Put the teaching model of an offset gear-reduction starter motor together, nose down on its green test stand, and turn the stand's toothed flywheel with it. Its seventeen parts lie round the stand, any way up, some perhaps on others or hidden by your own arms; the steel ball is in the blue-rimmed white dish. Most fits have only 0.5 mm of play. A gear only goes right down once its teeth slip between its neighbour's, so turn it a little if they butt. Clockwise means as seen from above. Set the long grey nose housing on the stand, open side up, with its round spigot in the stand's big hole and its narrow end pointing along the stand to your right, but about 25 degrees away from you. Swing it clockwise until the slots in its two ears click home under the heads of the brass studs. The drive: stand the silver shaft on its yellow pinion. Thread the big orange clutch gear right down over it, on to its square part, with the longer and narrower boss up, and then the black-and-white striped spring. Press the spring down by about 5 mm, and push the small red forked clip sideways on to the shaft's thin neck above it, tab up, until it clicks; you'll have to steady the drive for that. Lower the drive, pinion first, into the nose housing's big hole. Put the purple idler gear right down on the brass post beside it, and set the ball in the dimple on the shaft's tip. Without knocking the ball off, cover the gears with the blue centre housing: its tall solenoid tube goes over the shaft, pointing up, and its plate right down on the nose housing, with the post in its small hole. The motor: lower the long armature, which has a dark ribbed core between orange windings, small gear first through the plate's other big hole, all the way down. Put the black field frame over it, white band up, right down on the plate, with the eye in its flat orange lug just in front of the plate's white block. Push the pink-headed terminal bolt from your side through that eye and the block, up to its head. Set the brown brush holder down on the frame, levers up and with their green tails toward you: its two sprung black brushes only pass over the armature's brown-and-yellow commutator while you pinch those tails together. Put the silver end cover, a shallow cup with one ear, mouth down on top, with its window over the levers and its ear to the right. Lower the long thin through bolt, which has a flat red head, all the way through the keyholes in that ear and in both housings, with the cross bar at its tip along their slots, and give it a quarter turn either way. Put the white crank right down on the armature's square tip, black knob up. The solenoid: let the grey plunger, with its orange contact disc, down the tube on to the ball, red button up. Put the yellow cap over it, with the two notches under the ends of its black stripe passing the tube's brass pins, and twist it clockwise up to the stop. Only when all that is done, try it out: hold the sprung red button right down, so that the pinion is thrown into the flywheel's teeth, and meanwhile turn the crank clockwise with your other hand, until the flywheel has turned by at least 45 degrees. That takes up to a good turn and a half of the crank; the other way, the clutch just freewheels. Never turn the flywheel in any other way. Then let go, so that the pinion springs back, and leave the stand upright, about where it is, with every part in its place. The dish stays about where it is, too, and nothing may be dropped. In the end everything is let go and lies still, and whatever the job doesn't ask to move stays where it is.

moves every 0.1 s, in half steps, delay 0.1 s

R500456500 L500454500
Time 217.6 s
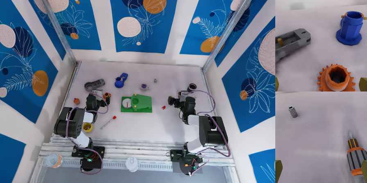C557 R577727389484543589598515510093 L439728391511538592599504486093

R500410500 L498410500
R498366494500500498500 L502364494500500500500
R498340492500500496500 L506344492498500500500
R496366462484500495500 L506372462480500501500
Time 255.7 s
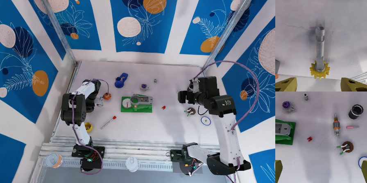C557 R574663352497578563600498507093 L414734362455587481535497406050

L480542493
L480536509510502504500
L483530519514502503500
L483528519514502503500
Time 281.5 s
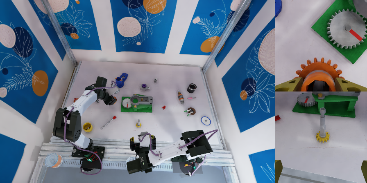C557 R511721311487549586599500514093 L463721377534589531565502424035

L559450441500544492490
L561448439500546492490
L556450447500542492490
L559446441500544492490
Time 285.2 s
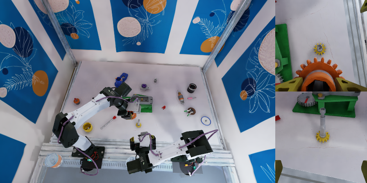C557 R511721311487549586599500514093 L498704340548587493486500401035

L542506498
L540508506504494500490
L537504514506490500490
L537504516508490500490
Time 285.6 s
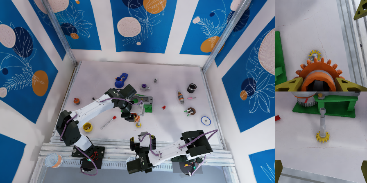C557 R511721311487549586599500514093 L504705336547587489482497402035

L535504518508490500490
L525504521508488500490
L519508523508488500490
L513510523508490500490
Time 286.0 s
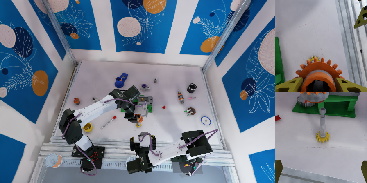C557 R511721311487549586599500514093 L508706335547587489482497402035

L513516521508490500490
L511520520508490500490
L509522520508492502490
L505522518506492502490
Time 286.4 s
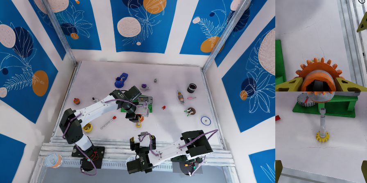C557 R511721311487549586599500514093 L510706336549587490482499402035

L499524516504490504490
L497522514504492504490
L497522514504492504490
L497522512504492506490
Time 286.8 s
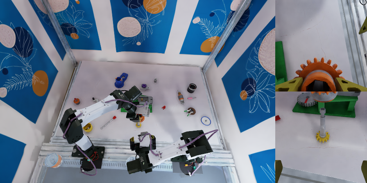C557 R511721311487549586599500514093 L511706337549587491482500402035

L497518512502492504490
L498510510502494502490
L500506506
L500502504
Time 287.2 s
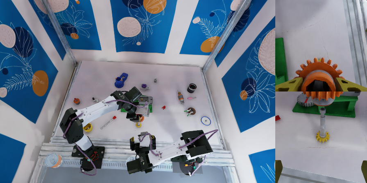C557 R511720311487549586599500514093 L510709338548588494486501401035

hold
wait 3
L496506500
L496512502
L496514502
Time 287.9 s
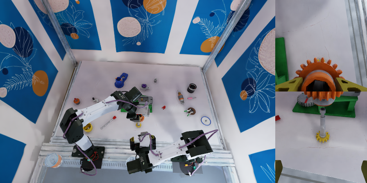C557 R511720311487549586599500514093 L510709338548588494486501401035

L498514502
L498514502
L500512502
L500506504
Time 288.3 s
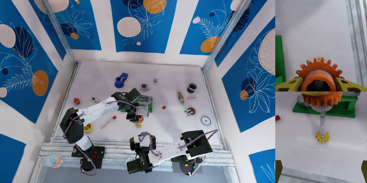C557 R511720311487549586599500514093 L510712338547588493486500401035

L502500504
hold
hold
hold
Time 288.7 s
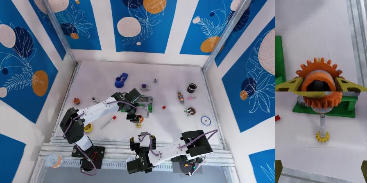C557 R511720311487549586599500514093 L510712338548588494486501401035

hold
L498504502
L498510502502500500490
L500514502
L504514500
L504506502
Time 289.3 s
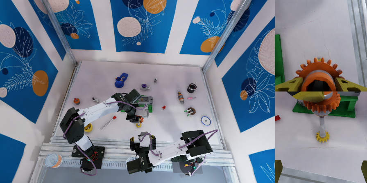C557 R511720311487549586599500514093 L510714338547588494486500401036

L504504502
hold
hold
hold
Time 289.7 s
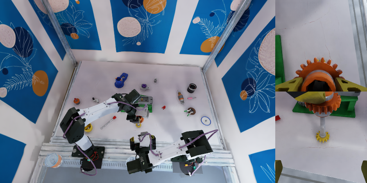C557 R511720311487549586599500514093 L510715338548588494486501401036

hold
L500514498
L500526498
L498536500
L500538504500498500490
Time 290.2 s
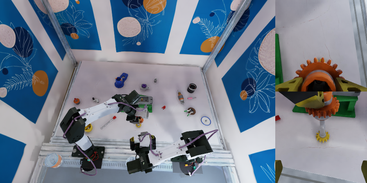C557 R511720311487549586599500514093 L510717338548588494486501401036

L500538504
L502538504
L504536506
L504536506
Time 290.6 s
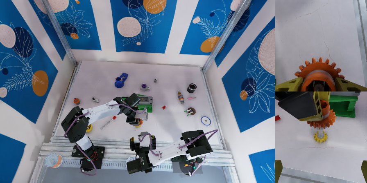C557 R511720311487549586599500514093 L509724338547588493486500401036

L504534506
L504530504
L504522504
L506512506
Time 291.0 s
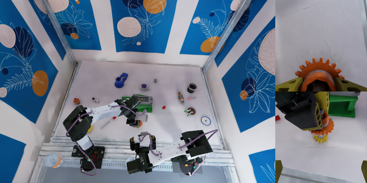C557 R511720311487549586599500514093 L509730338546588493486500401036

L504510506
L504510504
L502514504
L502516502
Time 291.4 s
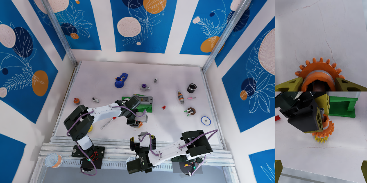C557 R511720311487549586599500514093 L509733338547588494486500401036

L502514504
L502506504
L500506502
L498506500
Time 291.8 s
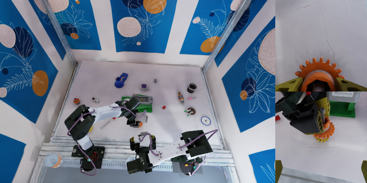C557 R511720311487549586599500514093 L510734338548588494486501401036

L498506500
L496506498
L496506498
L496506498
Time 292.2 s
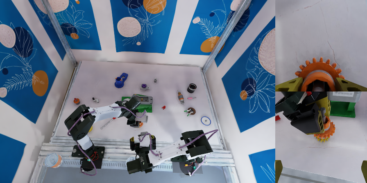C557 R511720311487549586599500514093 L510734338548587495486502401036

L496506498
L496504498
L496504498
L496504498
L496504498
L496504498
L496504498
L496504498
L496504498
L496504498
L496504498
L496504498
L498502498
L500500500500500500490
L500500500500500500540
L500500500500500500540
L500498500500500500530
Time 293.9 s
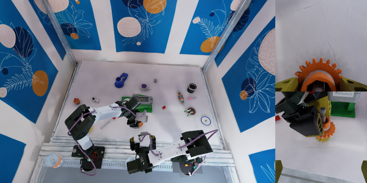C557 R511720311487549586599500514093 L510735338548587494487501401061

L500494500
L504488504
L504486504
L504488504
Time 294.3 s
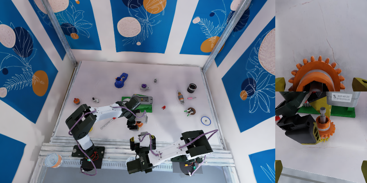C557 R511720311487549586599500514093 L509736338547588494487500401077

L504488504
L504488504
L504488504
L504488504
L504488504
L504488504
L504490504
L504492502
L504496502
L502496502
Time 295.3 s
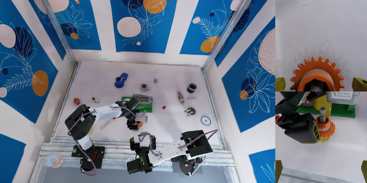C557 R511720311487549586599500514093 L510735338548588494487501401077

L502496502
L502496502
L502496502
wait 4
R528496503498500498493 L490492496498500502500
R558492507496502496493 L480482493496502504500
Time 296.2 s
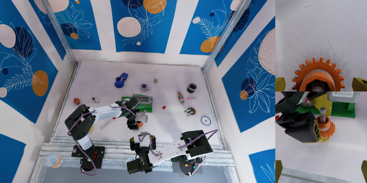C557 R511720311487549586599500514092 L510734338548588494487501401077

R562492507494502494500 L478482493
R573490511494500492493 L478470497500502502500
R581494514494500490493 L478464499500502500500
R597496518493500486500 L478454503502502498500
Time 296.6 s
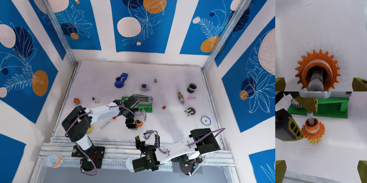C557 R519718313487550585599502514082 L507730339547588495488501401077

R575496515495500486500 L484464503
R569498527493494482500 L490484496
R570502541491490480500 L494502490496506502500
R564504541491490480500 L496508490496506502500
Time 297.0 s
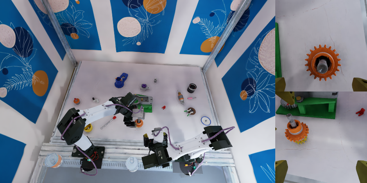C557 R531716316487553584599501514080 L505724340549587497489503401077

R536502550487486489500 L500506494496504500500
R513508561484480491500 L502506494
R503510560484480493500 L502504496
R491504560488478499495 L502504496
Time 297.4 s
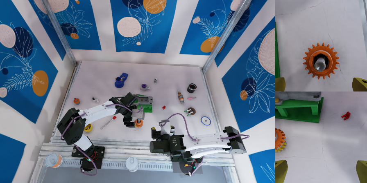C557 R543716329491560580599499512080 L504724340548588497488503401077

R481502563490476500495 L502504496
R485502577490482504500 L502504496
R476494555492480506500 L502506496
R472490555494480508500 L500506498
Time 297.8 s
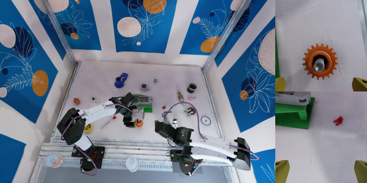C557 R547717338493564576599497512076 L504724339549587496487502401077

R477490563496482510500 L500506498
R490488583496490510500 L500506498
R481484569499488512500 L500506500
R475480573499486512495 L500506500
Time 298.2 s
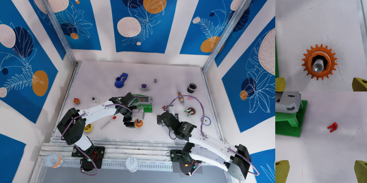C557 R552719348496570572599496510076 L505724339549587495487502401077

R474468585501488514495
R483458603505494516500
R476460585509490514500
R478464585507490514500
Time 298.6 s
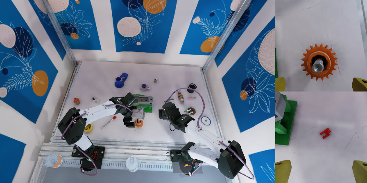C557 R555720359498574567600496508071 L505724339549587495487501401077

R480466593505490512500
R489468611503496512500
R482468589507492512500
R480472587507492512500
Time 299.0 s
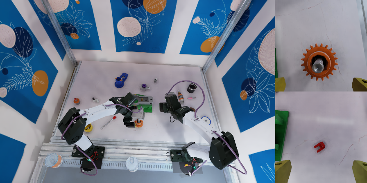C557 R557720368499578563600496505071 L505724339549587495487501401077

R478476595504494510500
R483480613502496508500
R481488615500498508500
R479494611498496508500
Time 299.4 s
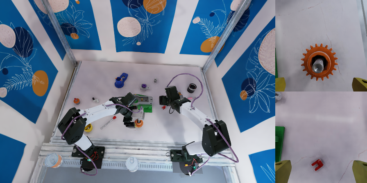C557 R557720380501580560600497503071 L505724339549587495487501401077

R477500607496496506500
R475506601494496506491
R470512597492498504491
R470516595492498504495
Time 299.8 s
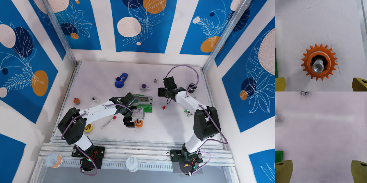C557 R555721398502582557600497501063 L505724339549587495487501401077

R466522594490498504500
R466526590490498504500
R464528586488500505500
R464528582490500506500
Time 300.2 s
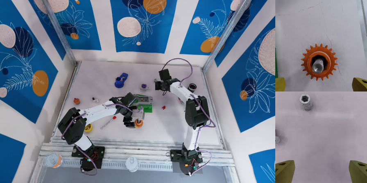C557 R550724412503585553600495501063 L505724339549587495487501401077

R465526574492500506500
R469524561494500506500
R476520541496500508500
R478518535496500508495
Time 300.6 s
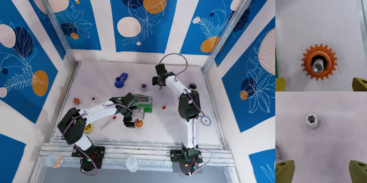C557 R547726422504586551600495501063 L505724339549587495487501401077

R477518533498498508495
R474518539500498508500
R476520535498498508500
R477520531498498508500
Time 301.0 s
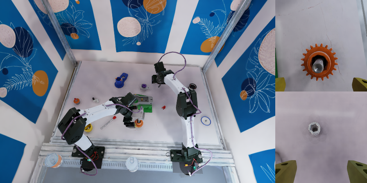C557 R546727425504586550600495500058 L505724339549587495487501401077

R477518529498498508500
R477518527498498508500
R477518527498498508500
R479520525498498508500
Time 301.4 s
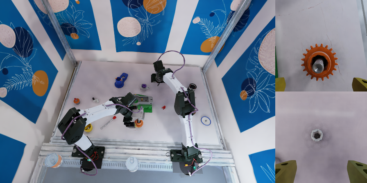C557 R544727428504587550600495500058 L505724339549587495487502401077

R481520519498500508500
R483520515498500508500
R483518513500498508500
R485516513500498508500
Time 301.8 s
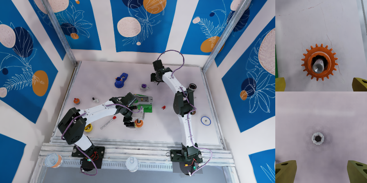C557 R544728430505587549600495500058 L505724339549587495487502401077

R485516513500498508500
R485516513500498508500
R485514513500498508500
R488508511502500506500
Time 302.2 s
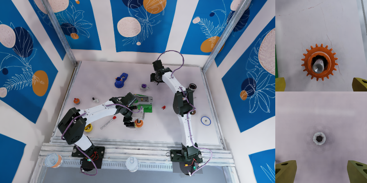C557 R543729430503588548600496500058 L505724339549587495487502401077

R492500510504500504500
R494492510506500504500
R496492510
R498492508
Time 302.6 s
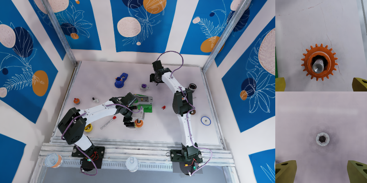C557 R542730430502588548600498500058 L505724339549587495487502401077

R498496504
hold
hold
hold
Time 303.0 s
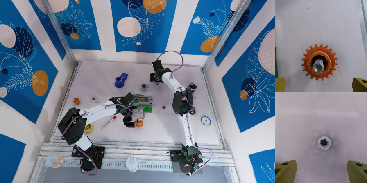C557 R542730432501587550600499500058 L505724339549587495487501401077

R502500496
R504500496
R504500496
R502500496
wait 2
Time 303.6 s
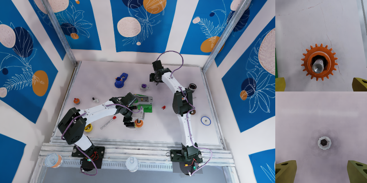C557 R542730431501587549600499500058 L505725339549587495487501401077

hold
R502498498
R502496500
R502494500
R500492502
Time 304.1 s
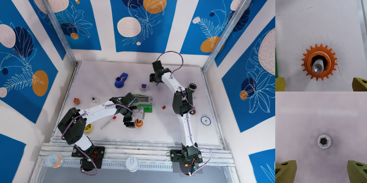C557 R542731431501587549600499500058 L505725339549587495487501401077

R500492500
R500500510500512500500
R501510518502526500500
R505522526502526500500
R511550524496520496500
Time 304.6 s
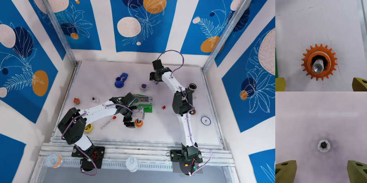C557 R542727435502585553600502493058 L505725339549587495487501401077

R513574513490512494500
R512572509490510492500
R512558507492508494500
R510540508494506494500
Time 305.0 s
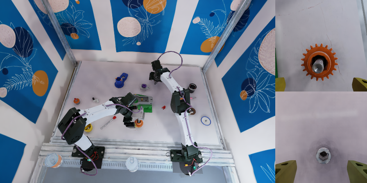C557 R542734436505586551599501489058 L505725339549587495487501401077

R508534510496504496500
R506538510494502494500
R508546508494502494500
R508552506492502494500
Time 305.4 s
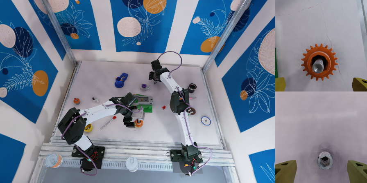C557 R542734438504585552599502488058 L505725339549587495487501401077

R512550501492502494500
R512544501492502494500
R510538502494502494500
R510534502494502494500
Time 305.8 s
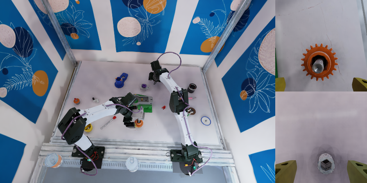C557 R541736438505586551599501488058 L505725339549587495487501401077

R510532502494502494500
R512532501494502494500
R512532497494502494500
R512522493494502496500
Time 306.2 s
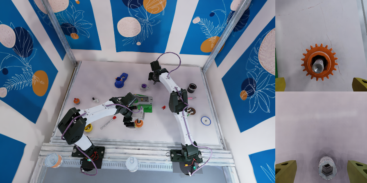C557 R541738439505586551599501488058 L505725339549587495487501401077

R510510496
R506502498
R504502498
hold
